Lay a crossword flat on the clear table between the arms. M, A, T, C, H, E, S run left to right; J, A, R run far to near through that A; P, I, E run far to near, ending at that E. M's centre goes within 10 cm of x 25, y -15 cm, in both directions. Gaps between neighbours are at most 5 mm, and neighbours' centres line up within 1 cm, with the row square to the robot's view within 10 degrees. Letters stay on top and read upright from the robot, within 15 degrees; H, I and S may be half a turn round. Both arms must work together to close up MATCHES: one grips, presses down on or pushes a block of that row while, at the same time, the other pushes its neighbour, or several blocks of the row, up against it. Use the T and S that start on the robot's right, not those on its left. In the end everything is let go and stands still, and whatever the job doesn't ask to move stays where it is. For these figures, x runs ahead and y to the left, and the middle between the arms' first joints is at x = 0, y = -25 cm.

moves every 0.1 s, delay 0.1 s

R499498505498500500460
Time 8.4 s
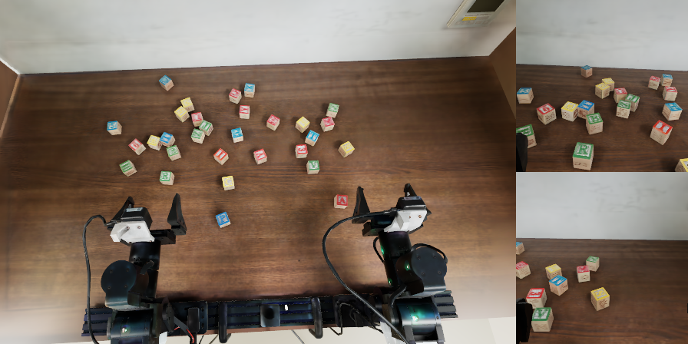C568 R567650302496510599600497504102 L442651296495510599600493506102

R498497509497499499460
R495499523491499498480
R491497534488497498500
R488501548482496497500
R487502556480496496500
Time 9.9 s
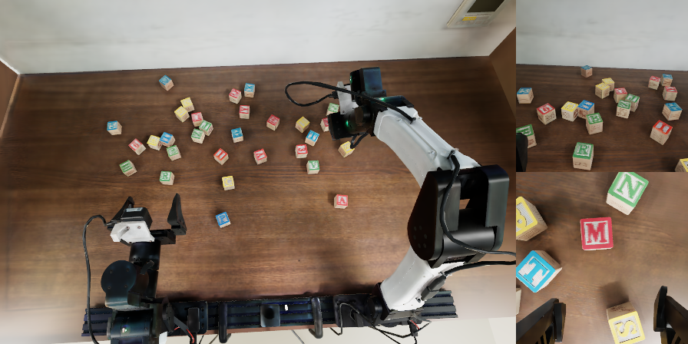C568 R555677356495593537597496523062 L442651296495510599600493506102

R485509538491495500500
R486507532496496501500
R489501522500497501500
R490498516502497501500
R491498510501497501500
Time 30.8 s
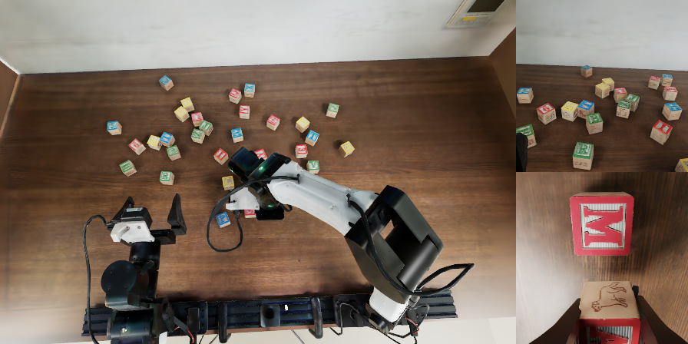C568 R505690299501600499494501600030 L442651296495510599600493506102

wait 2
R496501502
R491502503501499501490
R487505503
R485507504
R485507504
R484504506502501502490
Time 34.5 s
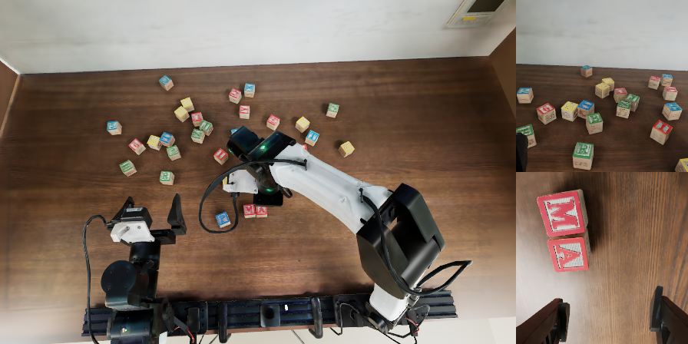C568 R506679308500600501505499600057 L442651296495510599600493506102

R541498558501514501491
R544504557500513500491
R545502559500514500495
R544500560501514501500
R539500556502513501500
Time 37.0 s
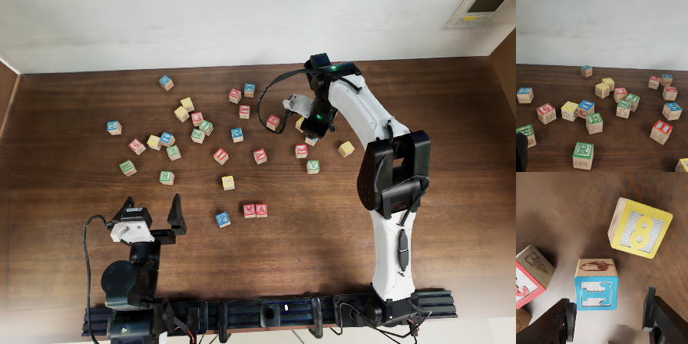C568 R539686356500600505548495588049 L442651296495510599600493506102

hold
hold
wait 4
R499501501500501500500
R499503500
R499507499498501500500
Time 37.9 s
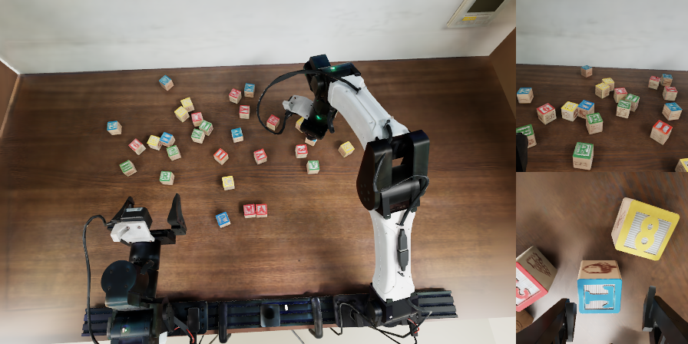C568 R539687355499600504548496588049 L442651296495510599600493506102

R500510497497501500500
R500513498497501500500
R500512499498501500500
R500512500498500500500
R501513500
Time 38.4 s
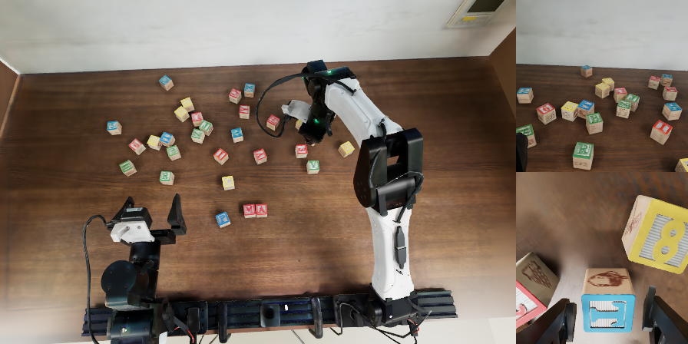C568 R538692354500600500549500587049 L442651296495510599600493506102

R501512501498500499500
R501509502
R501504503
R500498505
R500495505
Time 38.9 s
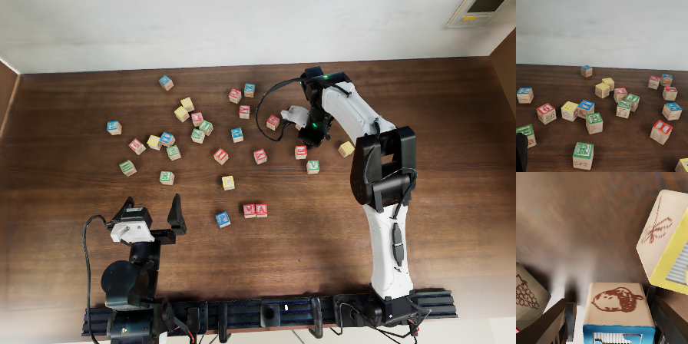C568 R539697353501600496549503587049 L442651296495510599600493506102

R500495505
R500495505
R500495505
R500496505
R501496504
R501498502
R501498501
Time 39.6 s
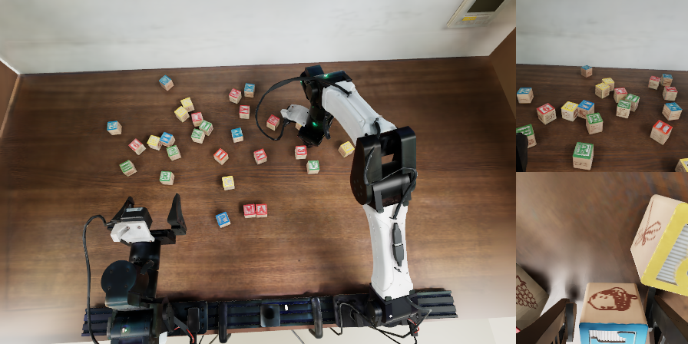C568 R538697354500600497549502587049 L442651296495510599600493506102

R501498501
R501498501
R501498501
R501499501
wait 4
R499492500502500501469
R498486501503500501469
R499490498502500501485
R500494496500500500488
R500497495499500500488
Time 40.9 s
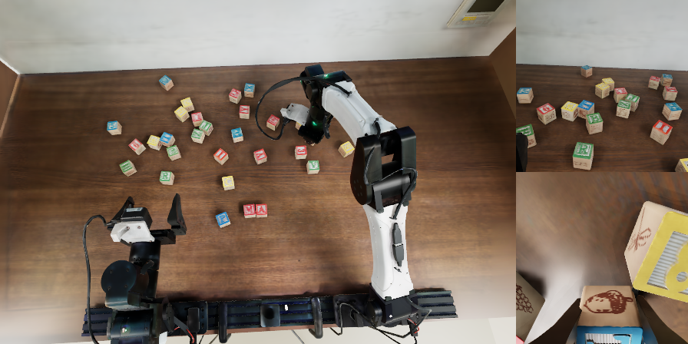C568 R538697354500600499549501587030 L442651296495510599600493506102

R500499494498500500488
R500488496500500500490
R499477498
R499466500502500501490
R497455504505500501490
R495451503506498502490
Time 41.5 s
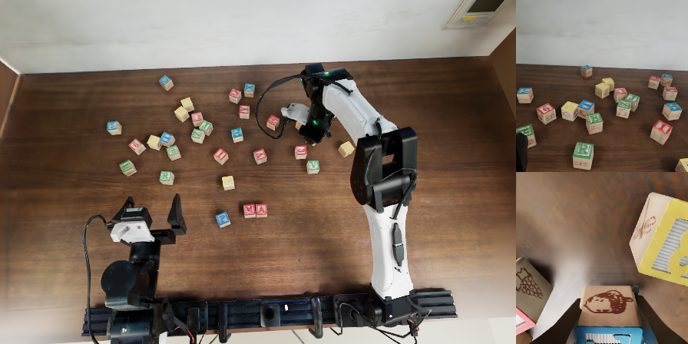C568 R538694353500600497549503587030 L442651296495510599600493506102

R494447500507495502490
R485454484506490502490
R478462467505486501490
R473477448502483500490
R471490440500482500490
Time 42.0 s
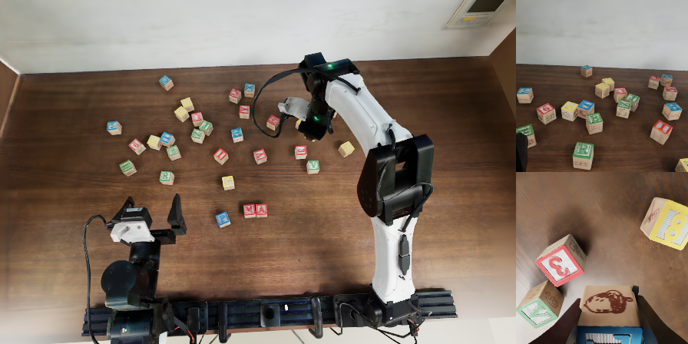C568 R534680348499600502542498591030 L442651296495510599600493506102

R472497434498482499490
R473498431498482499490
R472496431499481499490
R473494433500482500490
R475497439501483500490
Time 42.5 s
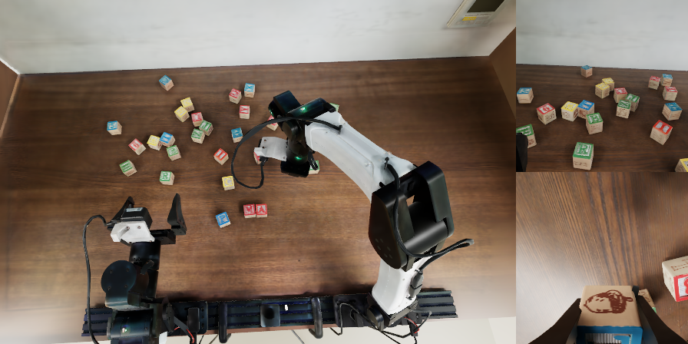C568 R520679321499600501518499598030 L442651296495510599600493506102

R478501444501485500490
R484511454500488500490
R489518462499490499490
R498524474498493498490
R503525482497495497490
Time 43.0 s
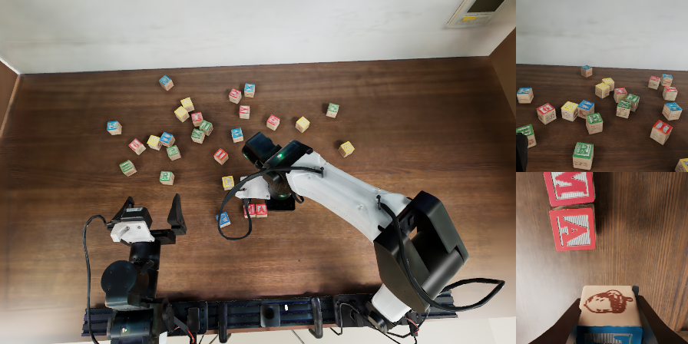C568 R510683303498600502497498600030 L442651296495510599600493506102

R507521488497497497490
R509519489496498496490
R509517489496498495490
R508515490496498496490
R507513491496498496490
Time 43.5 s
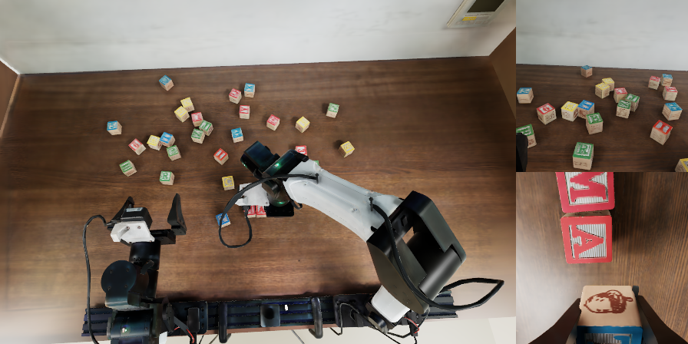C568 R509687301498600502495498600030 L442651296495510599600493506102

R507512491496498496490
R507512491496498496490
R507511491496498496490
R506509491497498497490
R504506494
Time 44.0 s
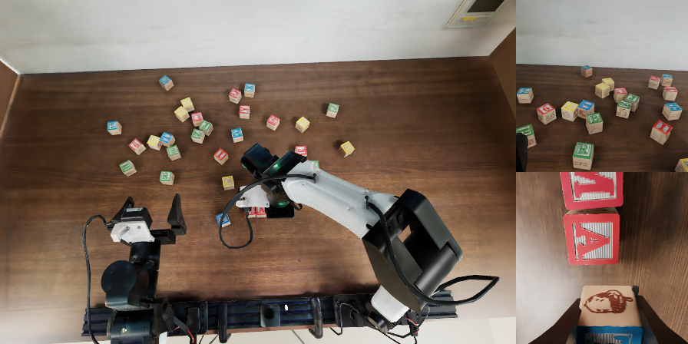C568 R510689300500600500494499600030 L442651296495510599600493506102

R502503497
hold
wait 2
R498504500
R496508500
R494511500
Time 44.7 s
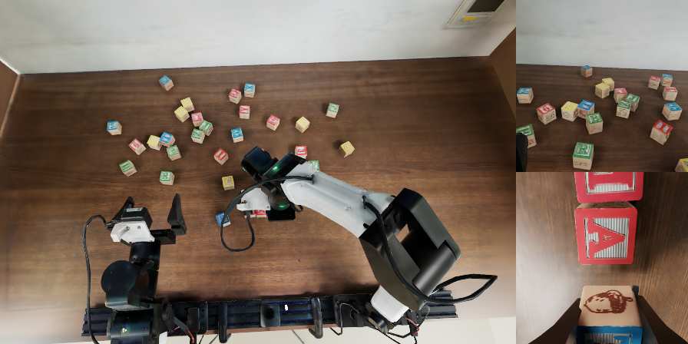C568 R511690299501600499493501600030 L442651296495510599600493506102

R493513500
R493512499
R494511499
R496508499
R497505500
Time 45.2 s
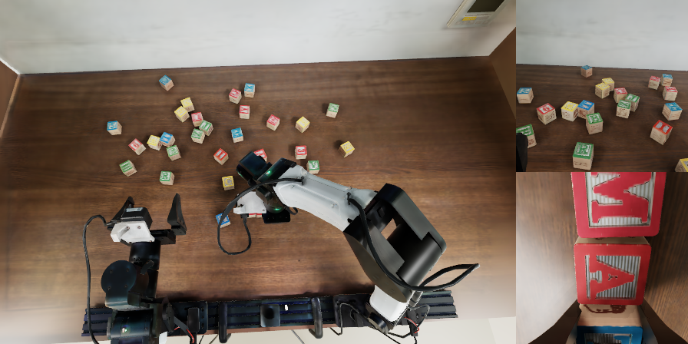C568 R509695298501600499491501600030 L442651296495510599600493506102

R498503501
R498501501
hold
hold
hold
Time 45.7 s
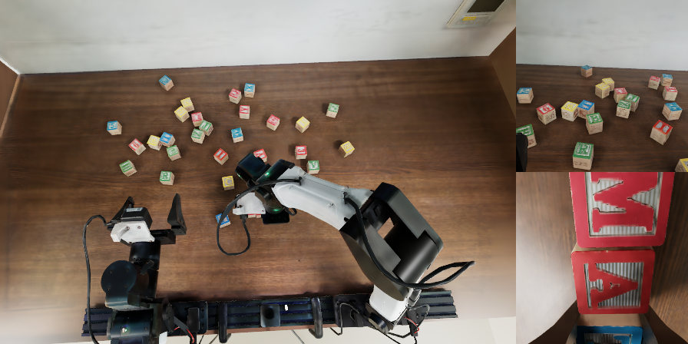C568 R508696298502600499491501600030 L442651296495510599600493506102

hold
hold
hold
R500500500500500500528
R500500500500500500528
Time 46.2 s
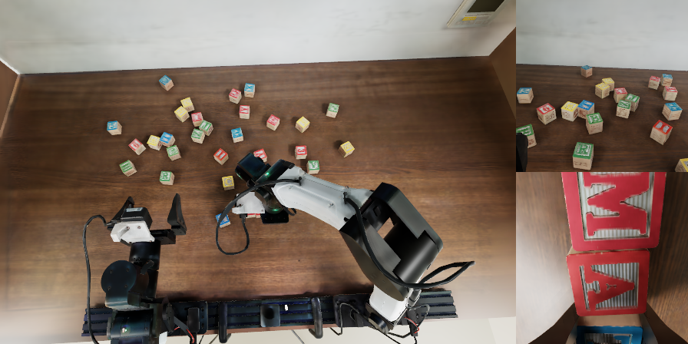C568 R508696298501600499493501600034 L442651296495510599600493506102

R500500500500500500518
hold
hold
hold
L501498501499502502460
L503496503498503504460
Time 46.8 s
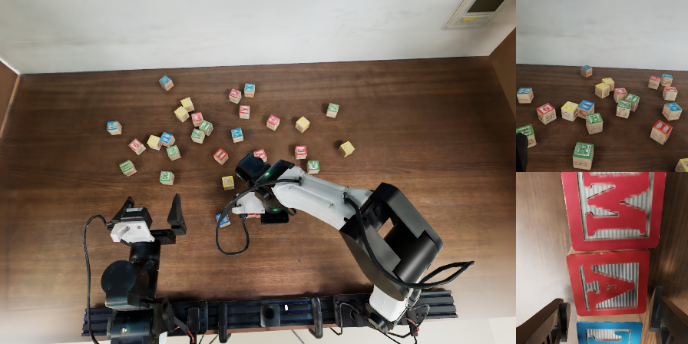C568 R508696298501600499493501600056 L442651296495510599600493506091

R505495502 L509499508492509509481
R509491503501501501500 L515498512489514513500
R506482504 L523501516485521518500
R500472505503500503500 L529505518483525521500
R496460508504500504500 L533507519482528522500
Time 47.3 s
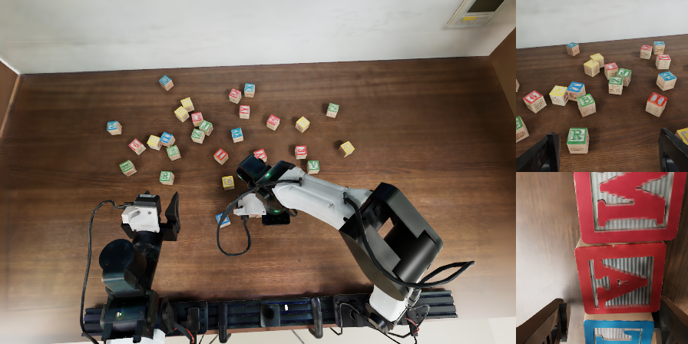C568 R510697297503600497493503600056 L445656300505530595600504493062

R491452511506499506500 L534507518482529522500
R492447516507502507500 L533508518482529522500
R496446519507505507500 L531507519483529522500
R512450531506511506500 L529506520484529522500
R526454543507516506500 L528507520484529522500
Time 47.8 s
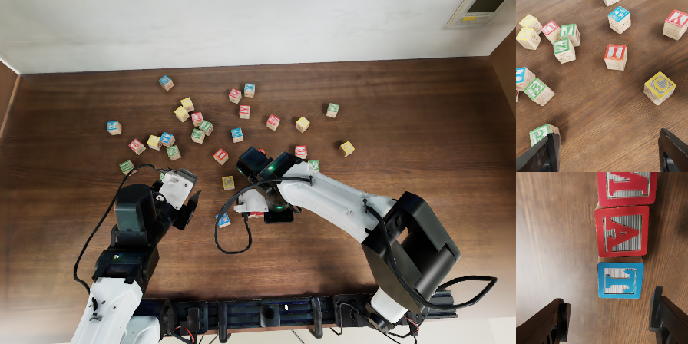C568 R511685297503600497495503600056 L458665306523565572587519455062

R539466552506520505500 L527507522485528521500
R545476554505520504500 L526509522485527521500
R550483556504520503505 L524511521484527521500
R554489556503519501505 L522513521483526522500
R553494552501518501500 L520514521484525521500
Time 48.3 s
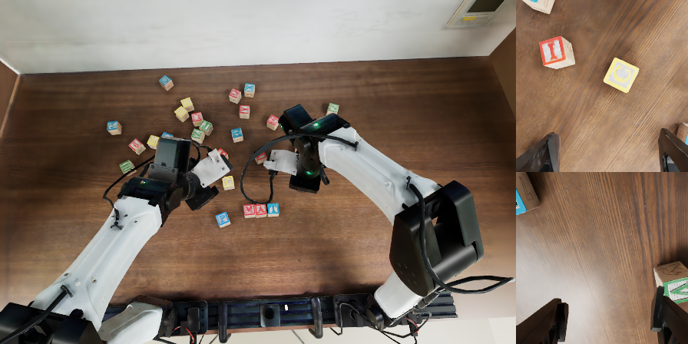C568 R530678317501600500525500597060 L469672312523590537559518421062

R550495548501516501500 L518515520484525520500
R543492544502514501500 L514516517486523518500
R538490540503512501500 L512516517488522516500
R530489533503509501500 L509513514491518512500
R526488529503508501500 L507510514494515509500
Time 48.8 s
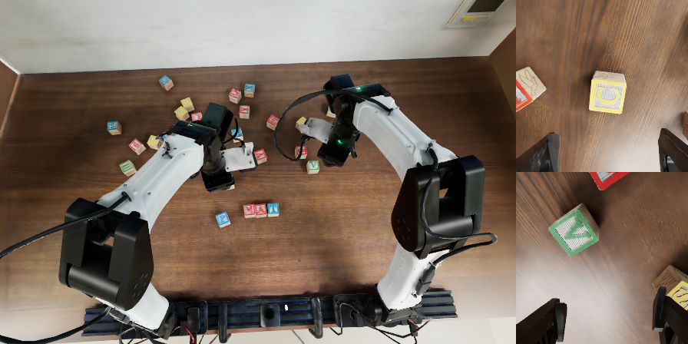C568 R549679333501600499548501588061 L476679317507599508529505404062

R517489521503505501500 L504506510497510506500
R511491516503503501500 L503504507498507504500
R504494508 L502504502498504503500
R501495505501499501500 L501506500498503502500
R500497503 L500507498498502501500
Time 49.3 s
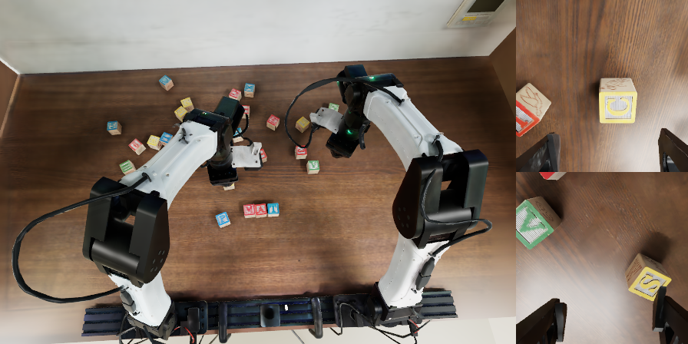C568 R554678338501600500552500585061 L477681320501600503519503402062

R499498501500498500500 L500508497498502501500
R499499501 L500508495497502501500
R499500500 L499509494497501502500
L499509494497501502500
L499509494497501501500
L499509494497501501500
L500509494497501501500
L499509494497501501500
L500508494497501501500
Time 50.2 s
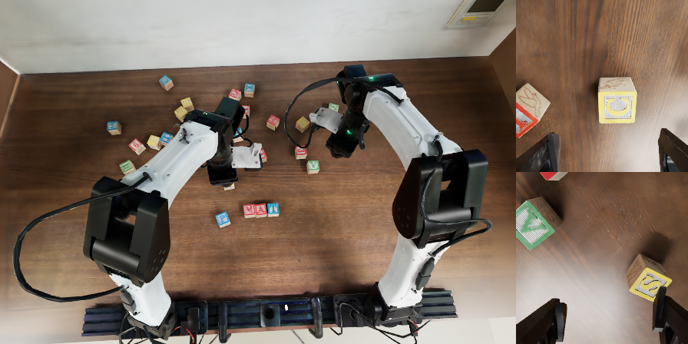C568 R554678338501600500552500585061 L477681319500600502518502402062

L500506496
L500503498
hold
hold
hold
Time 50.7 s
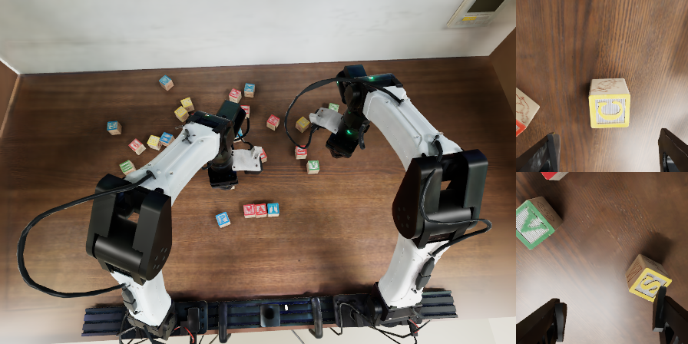C568 R554678338501600500552500586061 L476683318499600500518500402062

hold
L503506501
L506511501500499500500
L505518500
L503521499
L501520499
L500519499
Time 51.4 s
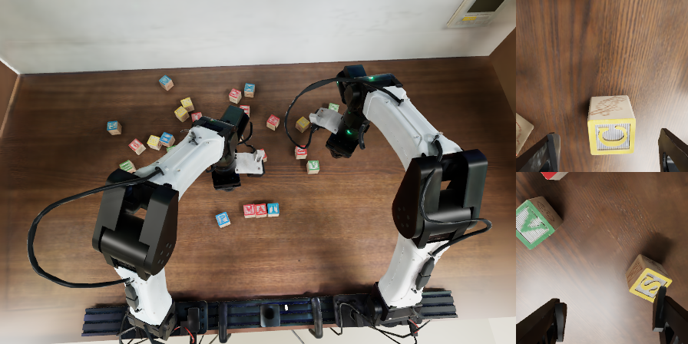C568 R554678338501600500552500586061 L478689318500600500516500401062

L500514498
L500511498
L500506499
L500503500
hold
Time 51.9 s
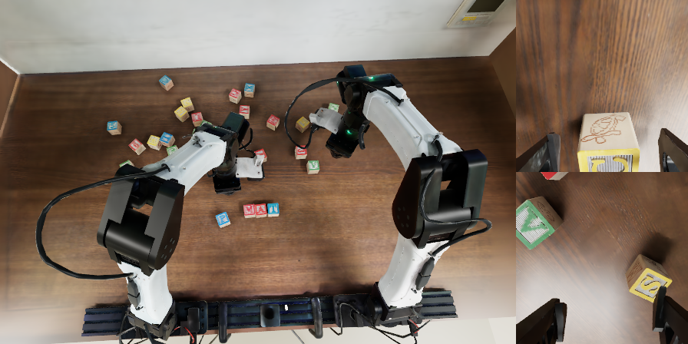C568 R554678338501600500552500586061 L478694318499600500516500401062

hold
hold
hold
hold
L500500500500499500460
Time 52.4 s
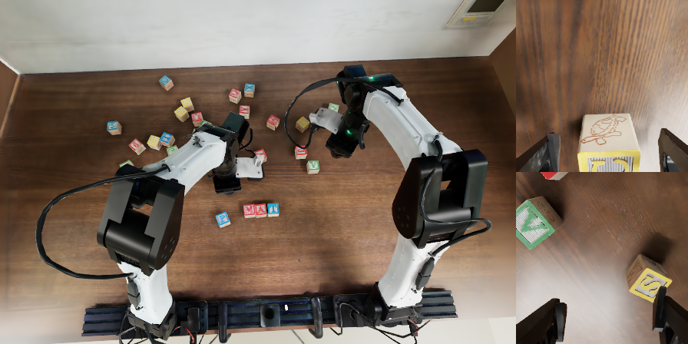C568 R554678338501600500552500586061 L478694318499600500518500402062

L500500500500499500460
L500500500500500500477
L500500500500500500488
L500500500500500500488
L500500500500500500488
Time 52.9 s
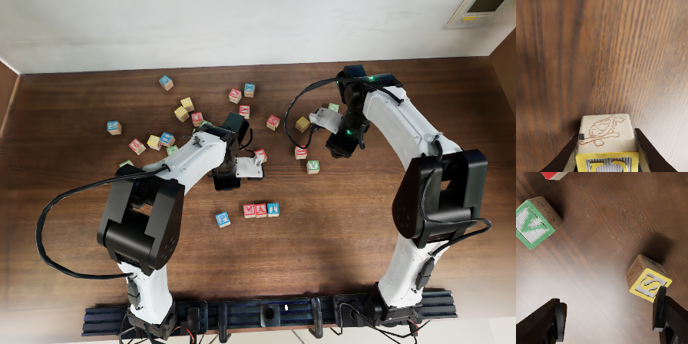C568 R554678338501600500552500586061 L478694318499600500519500402030

L501490502
L502479503502500499490
L504465505503501499490
L507452509506502498490
L521442511509503497490
L532437510510504496490
L547451504509505496490
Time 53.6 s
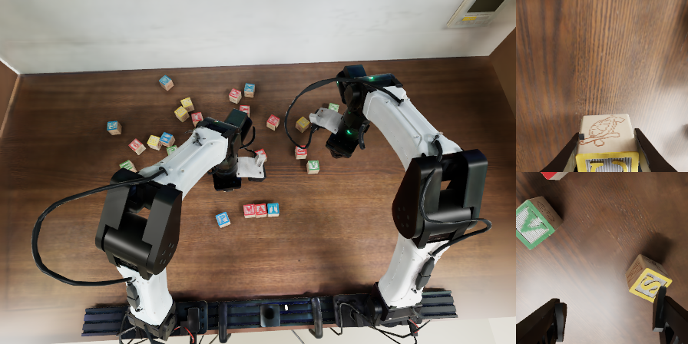C568 R554678338501600500552500586061 L480687315497600496516496401030

L555467499507504496490
L554482496505503497490
L551493496504502497490
L535505497
L523511496500499499490
